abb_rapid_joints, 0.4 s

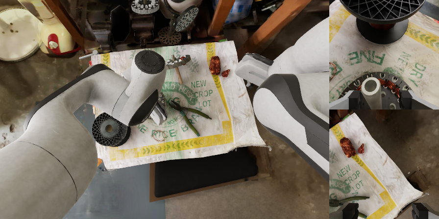R joints -3 14 5 -119 -2 132 78, 580 -279 228, -1 0 -100, -50 -87 0, 61. L joints -16 40 -7 -101 14 131 -113, 585 72 75, -10 15 -98, 80 60 1, 42. Camera 415 3 753, 21 0 -98, -2 -100 0
T_ROB_R: MoveAbsJ [-3.1,13.8,5.2,-119.1,-1.5,132.5,78.2], vmax, fine, tool0;
T_ROB_R: g_MoveTo 61.3;
T_ROB_L: MoveAbsJ [-16.0,40.3,-7.1,-100.7,13.9,131.3,-113.5], vmax, fine, tool0;
T_ROB_L: g_MoveTo 42.3;

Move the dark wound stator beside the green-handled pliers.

T_ROB_R: g_MoveTo 62.8;
T_ROB_L: MoveAbsJ [-15.8,38.9,-7.3,-101.2,12.7,130.4,-113.1], vmax, fine, tool0;
T_ROB_L: g_MoveTo 41.7;
